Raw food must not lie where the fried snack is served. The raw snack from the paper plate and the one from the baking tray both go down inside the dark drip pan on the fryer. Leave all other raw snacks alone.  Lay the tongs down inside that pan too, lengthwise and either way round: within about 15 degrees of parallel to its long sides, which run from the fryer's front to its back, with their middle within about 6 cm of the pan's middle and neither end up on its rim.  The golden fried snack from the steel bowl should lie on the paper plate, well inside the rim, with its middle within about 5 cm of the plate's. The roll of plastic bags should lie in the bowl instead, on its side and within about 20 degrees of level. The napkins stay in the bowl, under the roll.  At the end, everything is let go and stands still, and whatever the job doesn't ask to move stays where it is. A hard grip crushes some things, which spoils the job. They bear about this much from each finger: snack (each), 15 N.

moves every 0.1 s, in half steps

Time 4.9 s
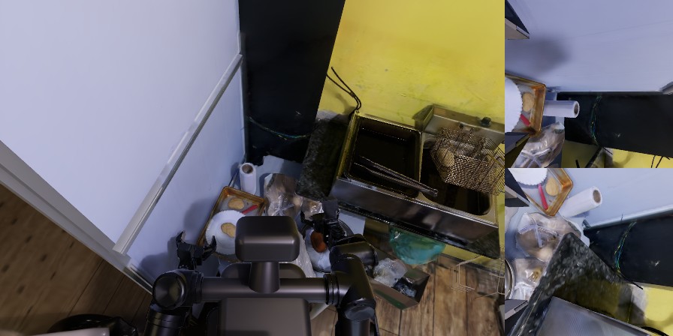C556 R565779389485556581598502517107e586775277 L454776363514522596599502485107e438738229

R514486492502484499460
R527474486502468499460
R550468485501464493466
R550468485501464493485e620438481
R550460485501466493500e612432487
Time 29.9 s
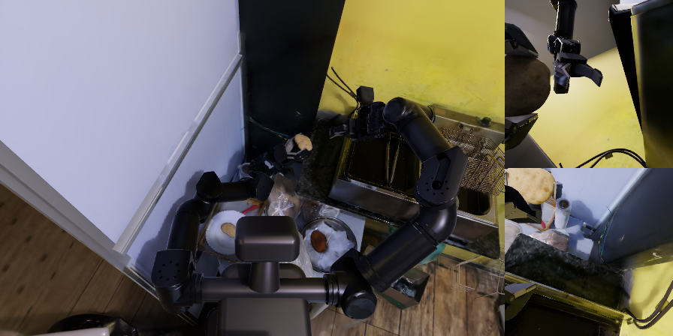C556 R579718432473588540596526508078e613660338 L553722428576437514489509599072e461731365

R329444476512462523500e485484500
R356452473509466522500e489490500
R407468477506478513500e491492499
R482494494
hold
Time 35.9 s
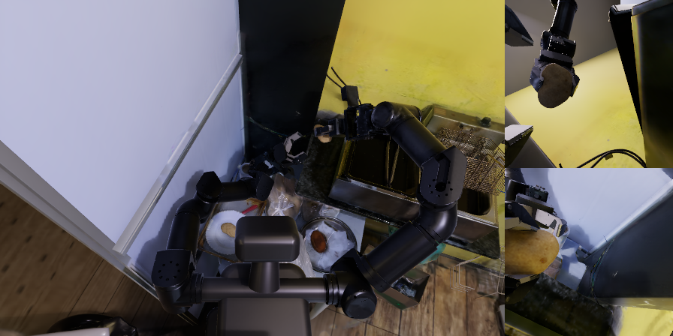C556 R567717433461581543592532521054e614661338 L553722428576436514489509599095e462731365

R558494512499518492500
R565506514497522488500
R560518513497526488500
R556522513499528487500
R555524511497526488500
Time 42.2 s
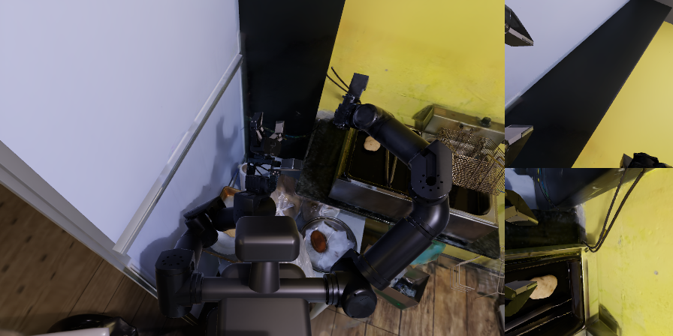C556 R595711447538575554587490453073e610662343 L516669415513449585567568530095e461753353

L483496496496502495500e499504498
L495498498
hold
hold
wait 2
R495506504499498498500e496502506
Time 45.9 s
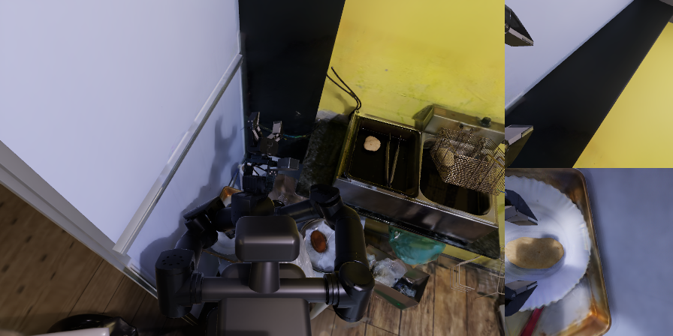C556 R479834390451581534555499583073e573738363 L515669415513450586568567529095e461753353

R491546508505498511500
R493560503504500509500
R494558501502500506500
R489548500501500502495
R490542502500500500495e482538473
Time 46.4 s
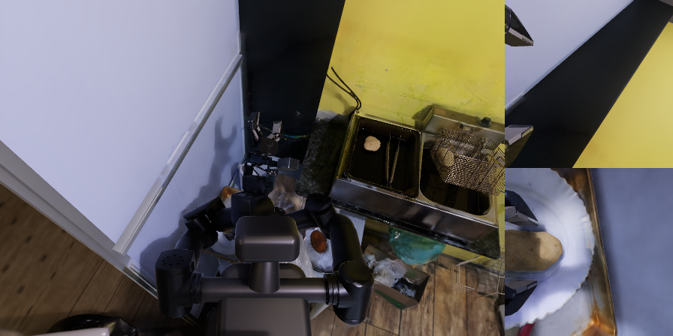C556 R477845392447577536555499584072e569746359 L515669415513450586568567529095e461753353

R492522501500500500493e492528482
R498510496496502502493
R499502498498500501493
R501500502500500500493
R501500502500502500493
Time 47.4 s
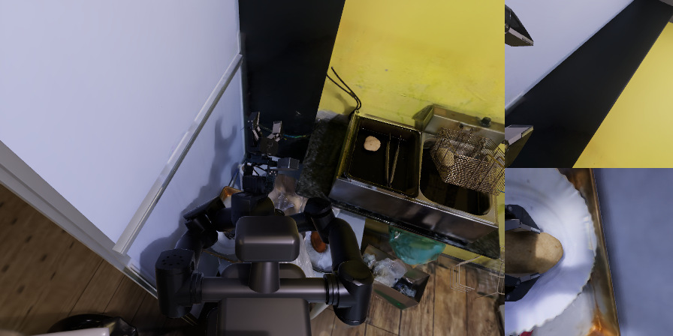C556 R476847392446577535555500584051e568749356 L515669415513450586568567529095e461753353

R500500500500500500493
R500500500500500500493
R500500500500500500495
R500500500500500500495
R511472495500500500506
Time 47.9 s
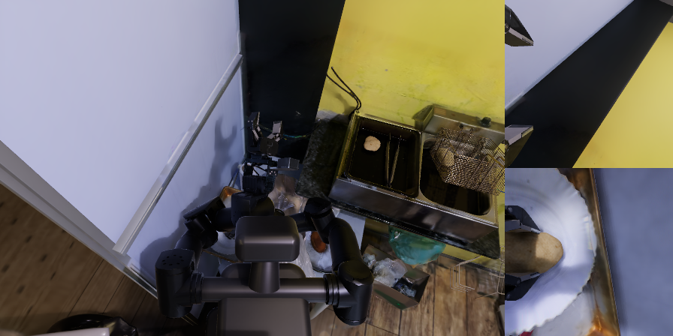C556 R476847391446577535555500584050e570748357 L515669415513450586568567529095e461753353

R519444489
R541416509500502500500
R556400528499504498500
R564394542498506496500
R562392543499506498500
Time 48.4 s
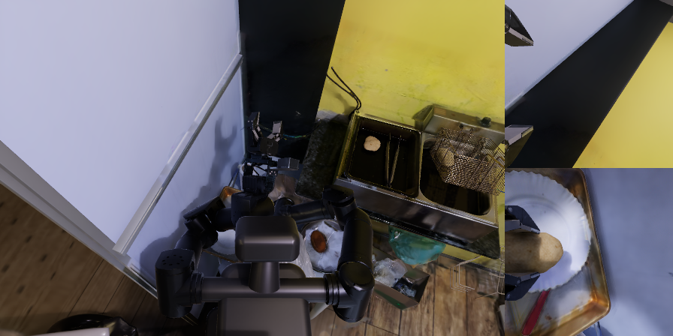C556 R488827393449579534557501582050e584737362 L515669415513450586568567529095e461753353

R537432530e547462504
R514472518
hold
hold
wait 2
R526462511499510498500
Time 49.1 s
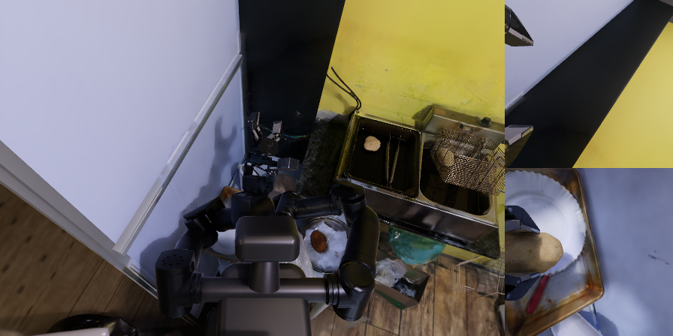C556 R492820396450579535559501581050e591731363 L515669415513450586568567529095e461753353

R555426522499518498500
R566402537502520499500
R569402538502522499500
R565402535500522500500
R567402534500520500500
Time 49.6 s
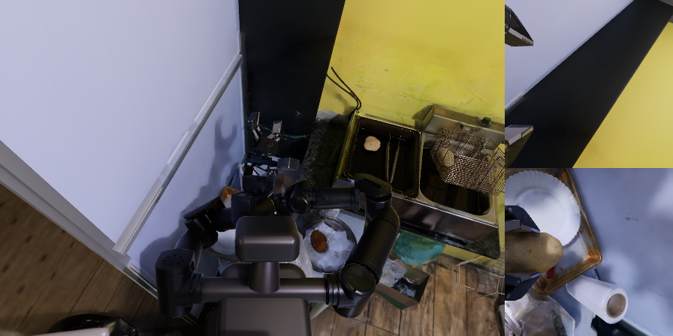C556 R508799402459581542573501569050e605720360 L515669415513450586568567529095e461753353

R568402536502520499500
R569402538502522499500
R568402536502522499500
R568400536502522499500
R571404533502522499500
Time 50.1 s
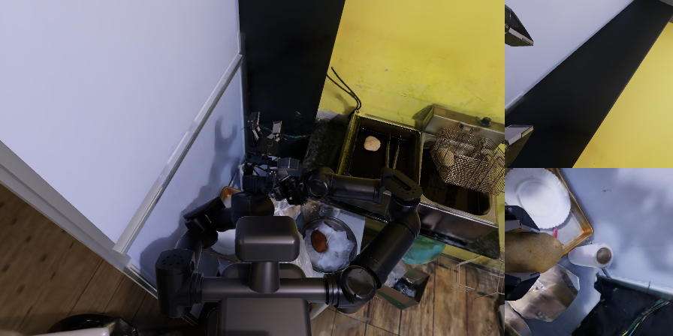C556 R525776409469582548584501554050e616708354 L515669415513450586568567529095e461753353

R575406533502524499500
R580412529502526499500
R582414530501526497500
R587418526499526498500
R591420529500528500500
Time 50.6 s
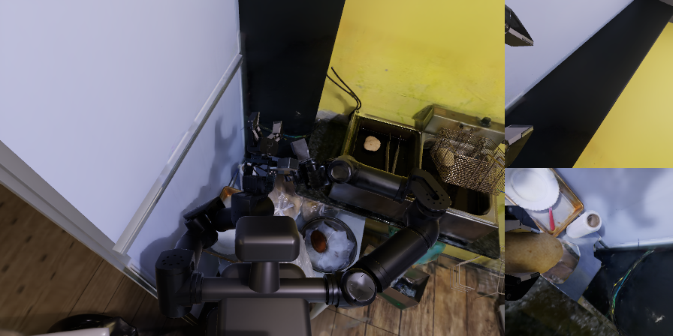C556 R543758414480584551593500536050e624700347 L515669415513450586568567529095e461753353

R593422525500528500500
R593422525499528498500
R593420525499528498500
R593420525499530498500
R593420523499530498500
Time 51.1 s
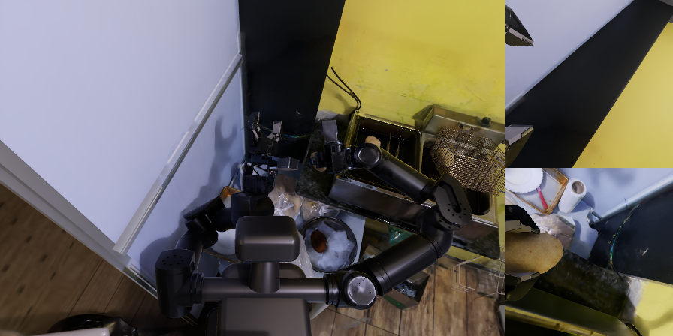C556 R566740419494585552599499512050e630693339 L515669415513450586568567529095e461753353

R592422522500528500500
R589430520500526500500
R586440518500526500500
R576460511500524500500
R572476506500522500500
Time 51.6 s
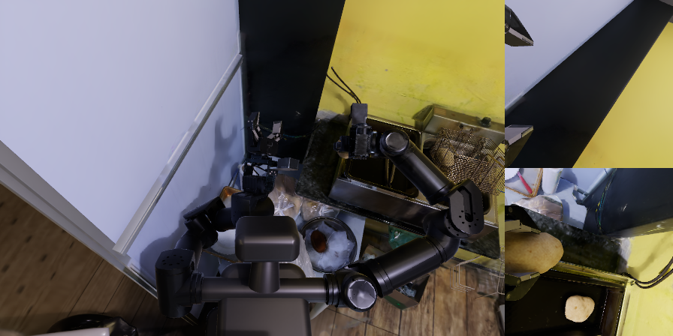C556 R589725423508586551599498487050e632690334 L515669415513450586568567529095e461753353

R565500498500520500500
R559514494502518499500e517500469
R553528491502516499500e518504466
R552528489502516499500
R550530489503516501500
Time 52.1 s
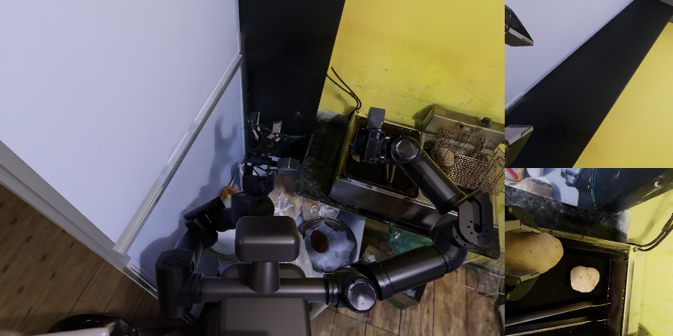C556 R602728421515585550597498474050e636691327 L515669415513450586568567529095e461753353

R549534488500516500500
R544538490500514500500
R539540494500512500500
R532544497500508500500
R526544500500506500500
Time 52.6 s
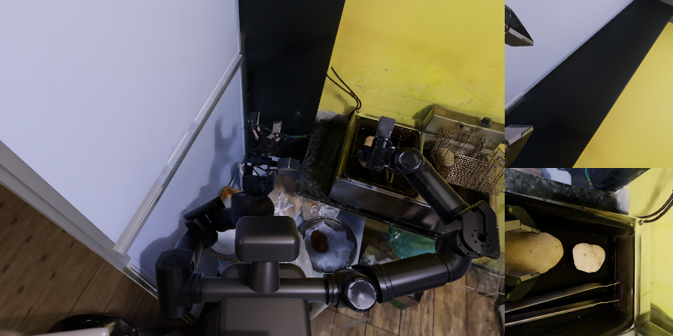C556 R613738420521584550593498464050e639695322 L515669415513450586568567529095e461753353

R516542502
R509540505
R503526503498502501521
R502512499498502501521
R500502500500500500516
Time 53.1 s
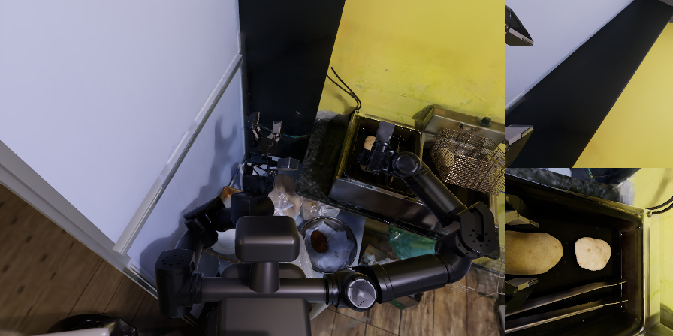C556 R615744421521584549593499462068e639697321 L515669415513450586568567529095e461753353

R500502500500500500505
hold
hold
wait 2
R497470493
R493438483
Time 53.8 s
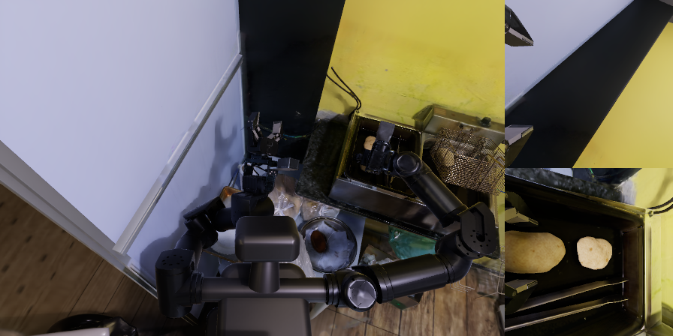C556 R614741419521585548593498462071e640697320 L515669415513450586568567529095e461753353

R482416462506498504500
R473414442509496507500
R472416429510494509508
R472416429510494509508
R487446460509498505505
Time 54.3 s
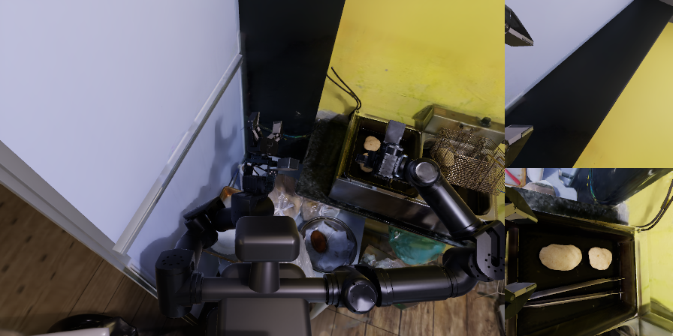C556 R607722405514584553594506465078e642697311 L515669415513450586568567529095e461753353

R497478488
R502496499
hold
R501496502
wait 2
R491504480504486494500
R481510460507472491500
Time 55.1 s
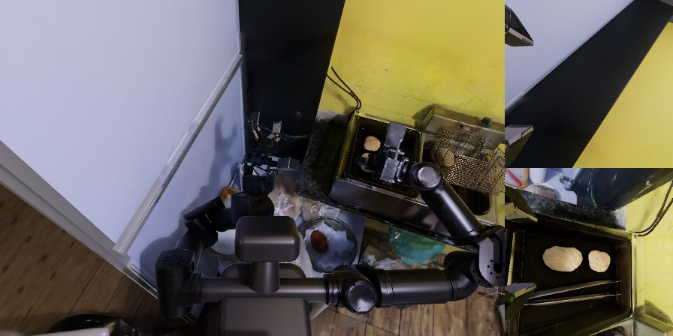C556 R606722401512582557596505472078e643698308 L515669415513450586568567529095e461753353

R475514447509468490500
R476514449511468489500
R475516447511468489500
R476514449509468490500
R477516451509470490500
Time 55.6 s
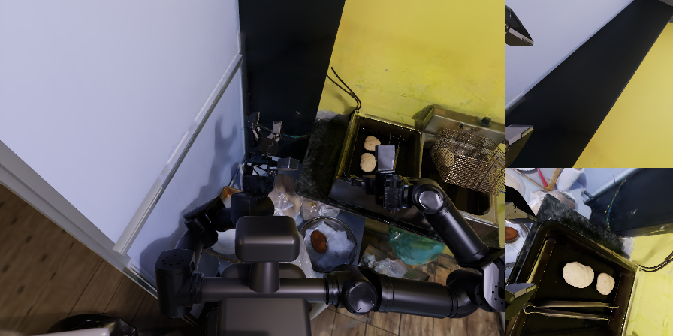C556 R600726389502576565600496501078e644705296 L515669415513450586568567529095e461753353

R478518455509472490500
R481526460508476492500
R483532466507482495500
R485544474504490498500
R487550480501494502500
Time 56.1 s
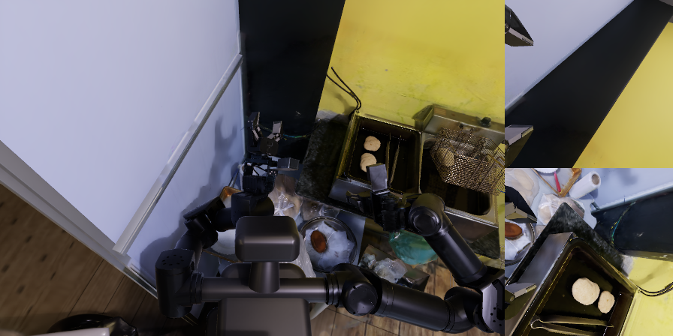C556 R595733381495572570598491517078e643712287 L515669415513450586568567529095e461753353

R487556484500496504500
R488558488501498506500
R488560488
R488560488500500504500
R486562487501500506500
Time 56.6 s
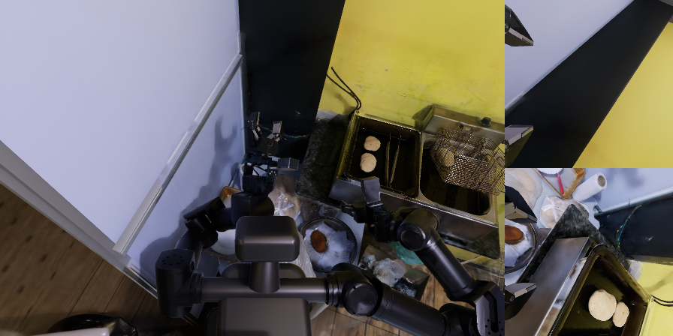C556 R594747380492570571598493518078e640720279 L515669415513450586568567529095e461753353

R485562485499498507500
R487562484498498505500e485522465
R488560488498500505500e484518468
R485564485496500506500
R485564485499498507500
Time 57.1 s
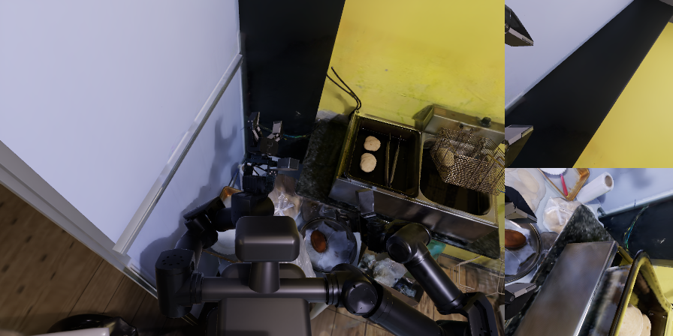C556 R591762378489569572598497518078e637726271 L515669415513450586568567529095e461753353

R485564485499498507500
R486562487496500506500
R485562489495500504500
R485562489494500502500
R487564490493500503500
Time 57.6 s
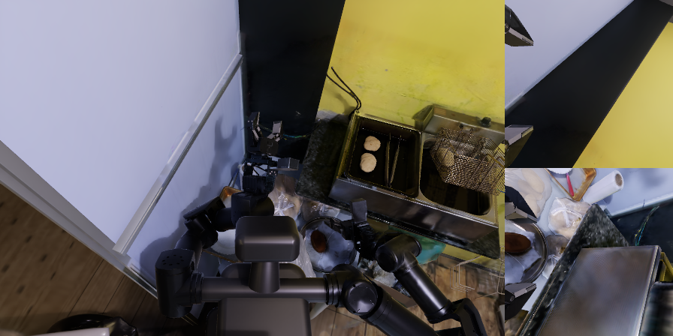C556 R589775376488569571598499518078e633730267 L515669415513450586568567529095e461753353

R488564492493500503500
R489564494492500501500e512490517
R487564495491500499500e515488526
R489566494490500498500
R487564495491500499500
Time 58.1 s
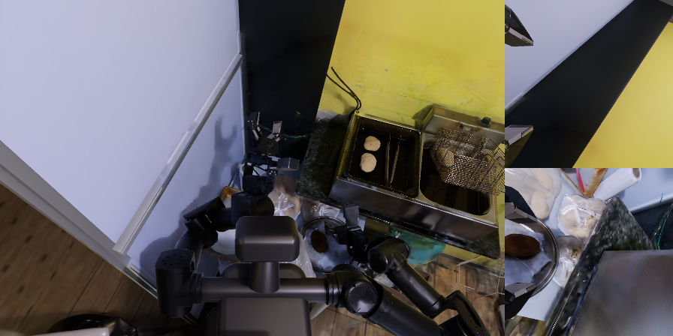C556 R587791376488573567599500517078e635730271 L515669415513450586568567529095e461753353

R488560497494500501500
R490560498494500501500
R490562498493500499500e511500537
R491560499493500499500e511500541
R489560496493498499500
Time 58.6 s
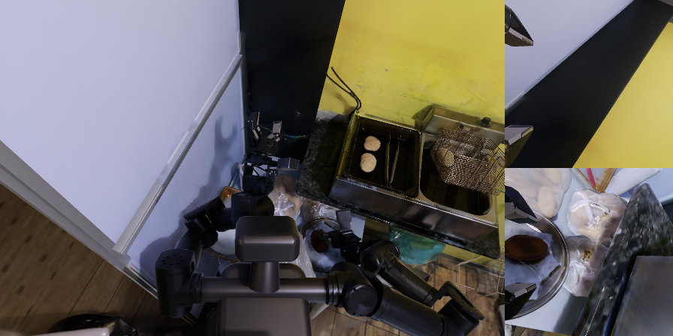C556 R585804376489576564599501516078e637731278 L515669415513450586568567529095e461753353

R490560498495500498500
R491560499495500498500
R490558502493500499500
R490556502494500501500
R490556502496500500500
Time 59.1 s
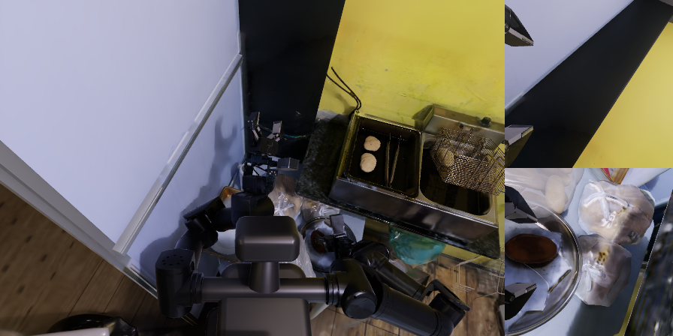C556 R584819376490580560599500516078e635738283 L515669415513450586568567529095e461753353

R492534501
R491530499496502502500
R494536501496500500500
R492540497
R496520500
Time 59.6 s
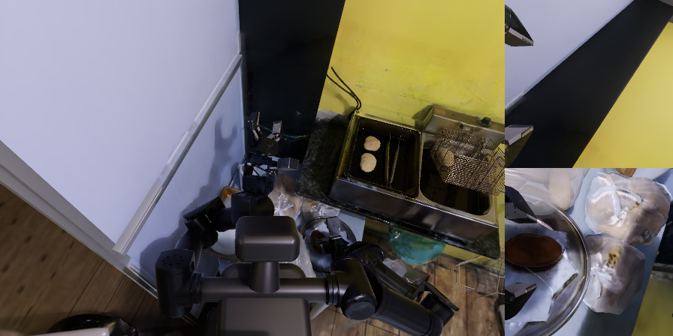C556 R582829376491581557599500516078e631745284 L515669415513450586568567529095e461753353

R495518498496502502500
R495520498
R495520498
R497516497
R497516497497500499500
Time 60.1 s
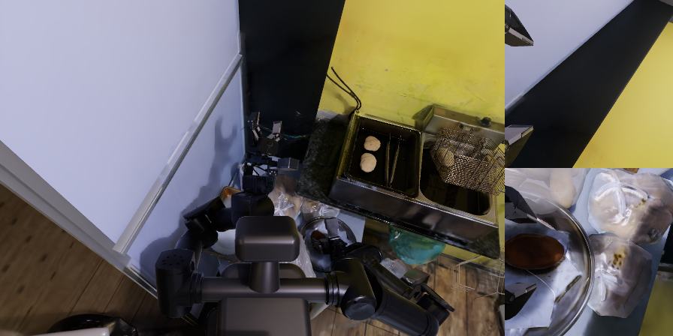C556 R582832376491582556599500515078e629747284 L515669415513450586568567529095e461753353

R497516497
R497514499
R497514497
R497508497
R497504497
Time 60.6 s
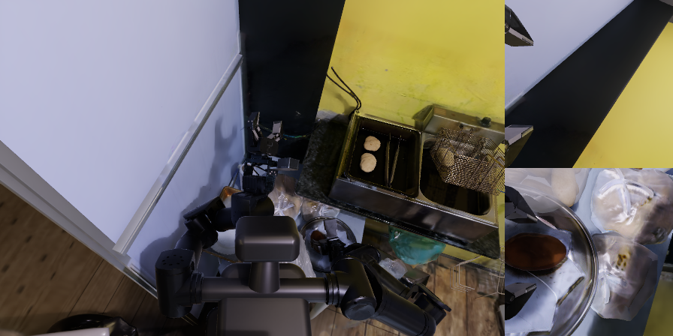C556 R582835376492583556599500515078e628750285 L515669415513450586568567529095e461753353

hold
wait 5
R497522508
R496544515502498499500
R494552518
R496548517
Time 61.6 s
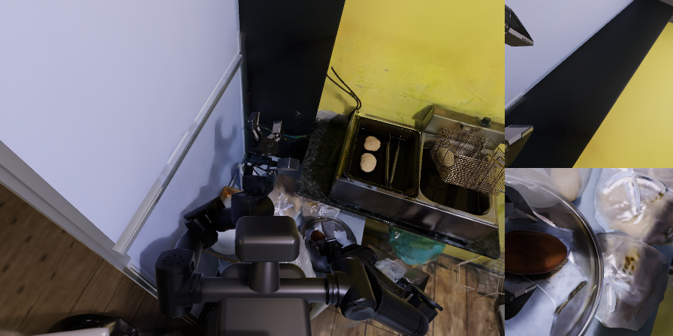C556 R581844378491582556599499516078e624754286 L515669415513450586568567529095e461753353

R496540517501500502495
R497536514501500502495
R499520507502500499493
R499506503500500500493
R500500500500500500493
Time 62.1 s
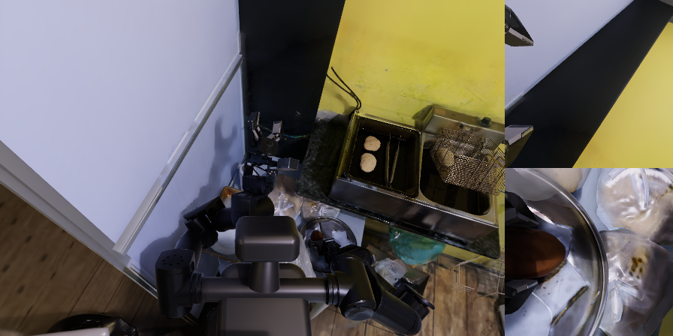C556 R580849380491582557599500516069e621758288 L515669415513450586568567529095e461753353

R502502499500500500493
R502502499499500498493
R501502497499500498493
R499500498500500500493
R499500498500500500493
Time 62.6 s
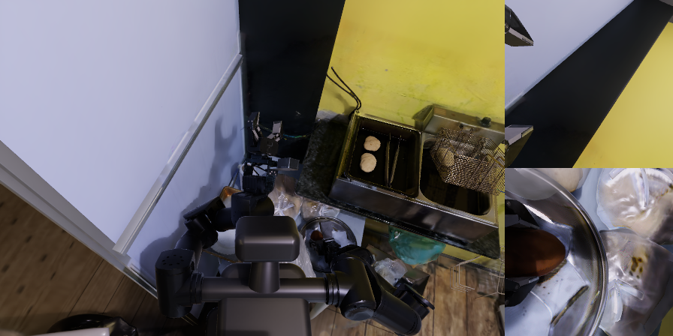C556 R580849380491582557599500516059e621758288 L515669415513450586568567529095e461753353

R500500500500500500493
R500500500500500500493
R500500500500500500493
R500500500500500500493
R500500500500500500493
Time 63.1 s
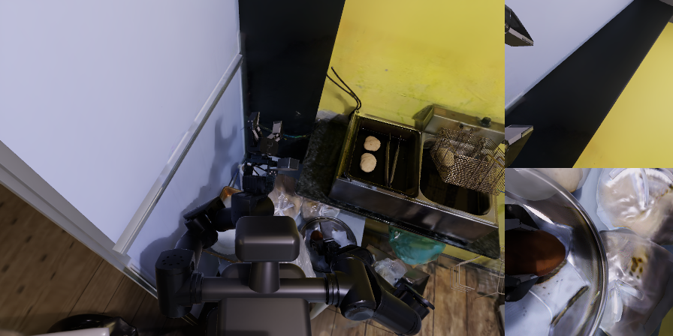C556 R580849380491582557599500516052e621758288 L515669415513450586568567529095e461753353

R500500500500500500493
R500500500500500500495
R500500500500500500506
R502472490
R503444481
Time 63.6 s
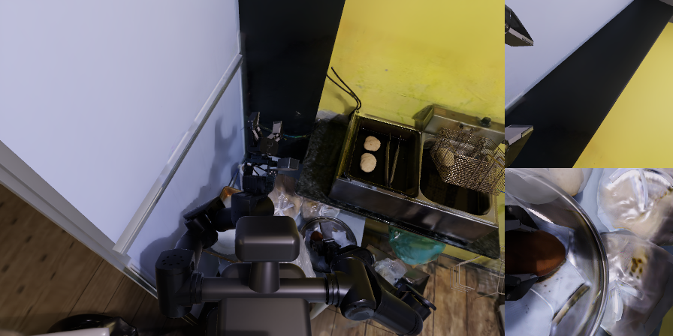C556 R580848379491582556599500516050e622757287 L515669415513450586568567529095e461753353

R477424503504498498500
R449422522506498499500
R427416533510498502500
R425414539510498502500
R425414539510498502500
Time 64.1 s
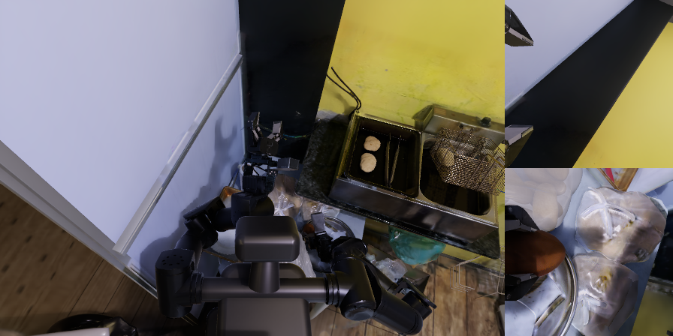C556 R567828382492580559599498517050e621758290 L515669415513450586568567529095e461753353

R424412541510498502500
R423414538510498502500
R423412539512498503500
R423414538511498504500
R422414536510498502500
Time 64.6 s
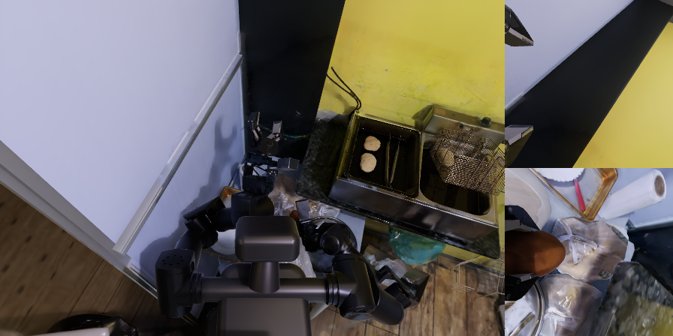C556 R550809389491577564598497518050e613765298 L515669415513450586568567529095e461753353

R451442528508498503500
R478474516506498504500e495502519
R500496504
R501498502
R501496502
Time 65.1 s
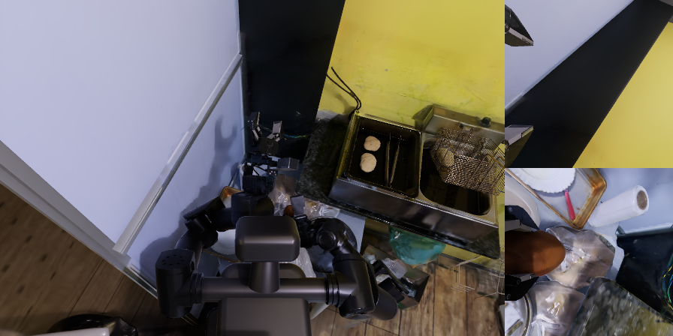C556 R545804392489575566598498519050e610767302 L515669415513450586568567529095e461753353

R499496503
R501496502
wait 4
R488506503498498501500e494502507
R457524507495490504500e480510519
R412544512493480509500e461518536
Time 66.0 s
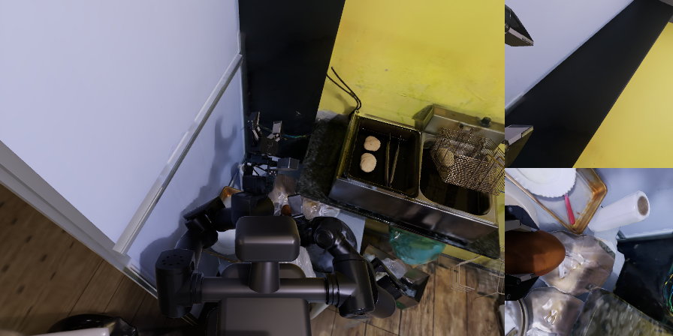C556 R540807393485575564597500523050e607768306 L515669415513450586568567529095e461753353

R372560511492470512500e444522552
R339566506493460509500e429520567
R322566496494452507500e420514578
R318562482494448502500e414506583
R333558476498446496500e414496583
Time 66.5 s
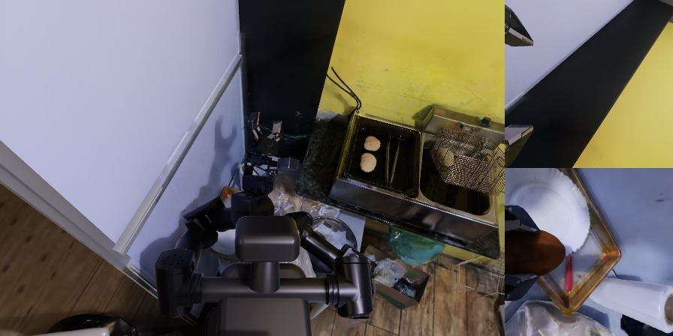C556 R500824391458577548581508558050e590772322 L515669415513450586568567529095e461753353

R357552472501446491500e419488576
R391544475502452488500e430484565
R424534480503464488500e445482550
R459520489503478492500e468488531
R483506496503490497500e486494513
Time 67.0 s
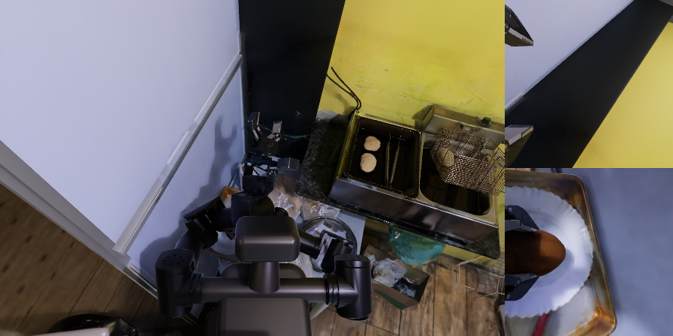C556 R480833386451580534560502580050e577769334 L515669415513450586568567529095e461753353

R496500502
hold
hold
hold
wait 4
R493522503500498500500
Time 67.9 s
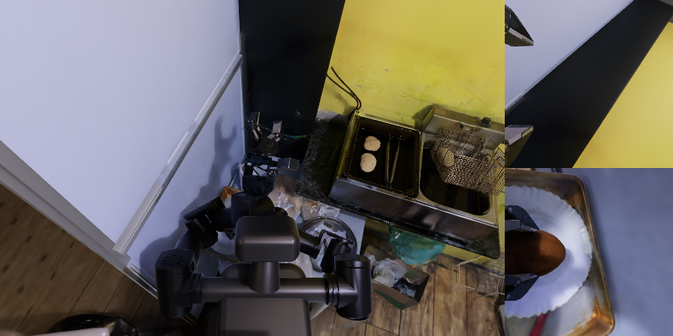C556 R479833386451580535559501581050e576769334 L515669415513450586568567529095e461753353

R485544504503494501500
R482552503501494502500
R484548503500494500500
R487540506
R489536505
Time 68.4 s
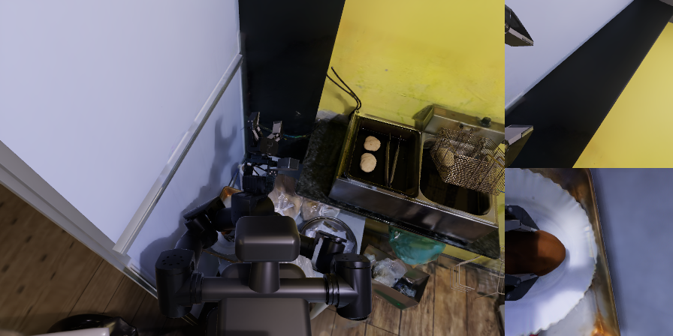C556 R475845388449579534555500583050e571769335 L515669415513450586568567529095e461753353

R493520503500500500520
R497506499500500500520
R499500498500500500514
Re503494507
Re503494507
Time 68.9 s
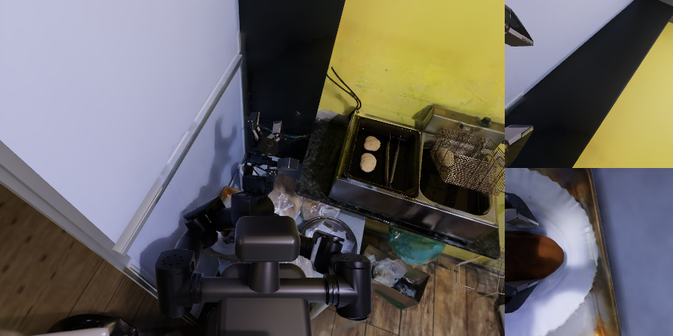C556 R474846388449579534555500583069e570768336 L515669415513450586568567529095e461753353

R503502503
R504504500
R510472493
R519440488
R524424516494506507538
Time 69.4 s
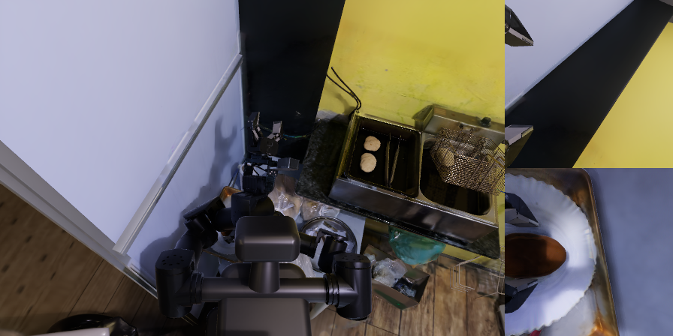C556 R477840387449580533556501583074e574768336 L515669415513450586568567529095e461753353

R527424538489512509538
R522454536493510505527
R505480517501504502509
hold
hold
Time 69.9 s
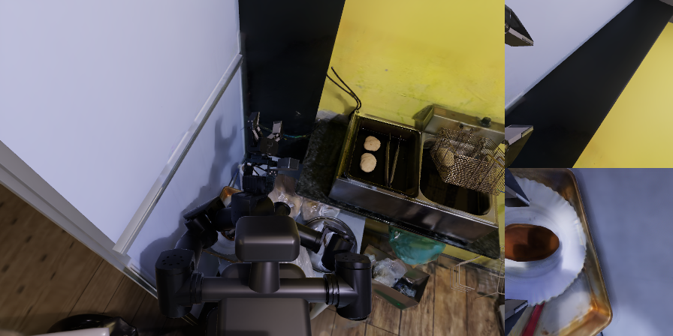C556 R480832392449579533560506580107e578766338 L515669415513450586568567529095e461753353

hold
hold
R546454602514516507500e527480523
R643340787541544519500e575438559
R631360751537538515500e563444551
R623356702533532510500e551448539
